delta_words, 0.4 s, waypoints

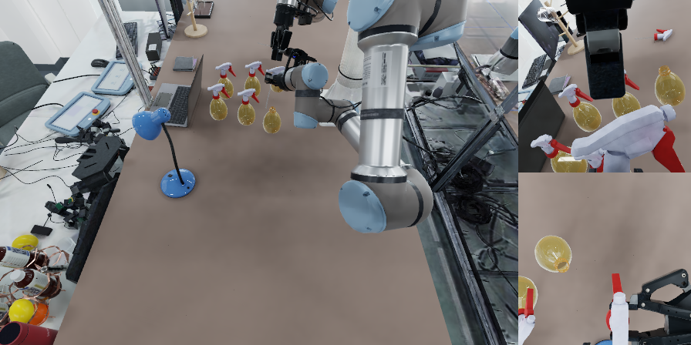R 60 645 992, -20 81 -55, 32 -48 -82, 49. L 45 714 936, -38 59 71, 90 42 14, 35. Camera 1009, -1 82 58, 100 1 0

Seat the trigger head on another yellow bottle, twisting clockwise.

R right 1 up 2 near 3 tipaway 1 ccw 2 tipleft 2 close 1 L right 4 up 13 away 10 tipaway 2 ccw 2 tipright 1 close 19
